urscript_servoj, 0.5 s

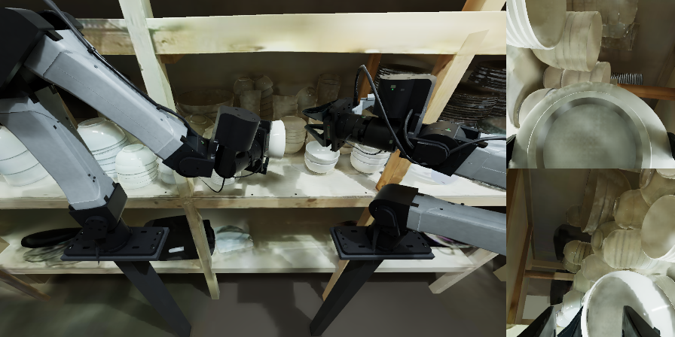R joints 43 18 19 -10 4 77, 191 -148 235, 77 62 -15, 3 -27 -96, 39. L joints -79 88 36 34 -48 -107, 196 -45 172, 85 -49 -21, 21 -6 98, 87. Camera -256 -4 427, 79 -1 -61, -1 -100 1
servoj([0.7549, 0.3105, 0.3380, -0.1775, 0.0782, 1.3520]) # right
rq_move(153) # right
servoj([-1.3763, 1.5380, 0.6240, 0.5935, -0.8333, -1.8654]) # left
rq_move(30) # left

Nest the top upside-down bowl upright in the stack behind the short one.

servoj([0.7672, 0.2953, 0.3215, -0.1677, 0.0653, 1.3817]) # right
rq_move(151) # right
servoj([-1.3904, 1.5427, 0.6475, 0.6176, -0.8433, -1.8858]) # left
rq_move(99) # left
